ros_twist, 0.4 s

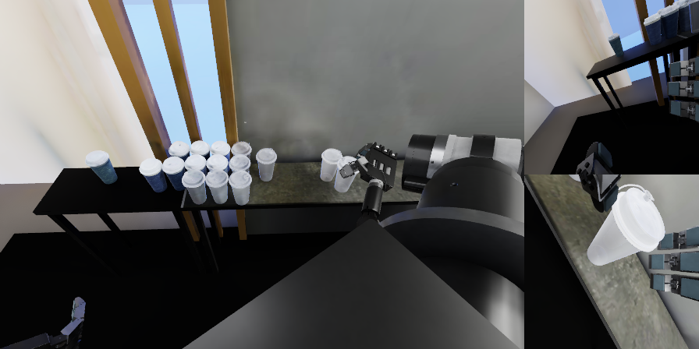R 404 -700 182, 42 11 -90, 4 99 14, 78, tips -109 -49 141, -140 -149 135, -106 -159 139, -82 -178 131. L 480 412 94, 89 31 -34, 32 -95 -3, 114, tips -112 41 144, -162 176 129, -136 197 130, -109 215 121. Base. Head -34 47. Camera 29 -37 880, 57 -38 -73, -55 -84 0

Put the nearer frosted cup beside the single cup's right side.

right_twist: {linear: {x: 0.033, y: -0.192, z: -0.004}, angular: {x: -0.01, y: 0.03, z: 0.30}}
right_gripper: {position: 0.078}
right_thumb: {thumb_x: 0.000, thumb_y: 0.000, thumb_z: 0.000}
right_index: {index_x: 0.000, index_y: 0.000, index_z: 0.000}
right_middle: {middle_x: 0.000, middle_y: 0.000, middle_z: 0.000}
right_ring: {ring_x: 0.000, ring_y: 0.000, ring_z: 0.000}
left_twist: {linear: {x: 0.001, y: -0.001, z: 0.000}, angular: {x: 0.00, y: 0.00, z: 0.00}}
left_gripper: {position: 0.114}
left_thumb: {thumb_x: 0.000, thumb_y: 0.000, thumb_z: 0.000}
left_index: {index_x: 0.000, index_y: 0.000, index_z: 0.000}
left_middle: {middle_x: 0.000, middle_y: 0.000, middle_z: 0.000}
left_ring: {ring_x: 0.000, ring_y: 0.000, ring_z: 0.000}
cmd_vel: {linear: {x: 0.000, y: 0.000}, angular: {z: -0.005}}
head: {pan: 0.00, tilt: 0.00}
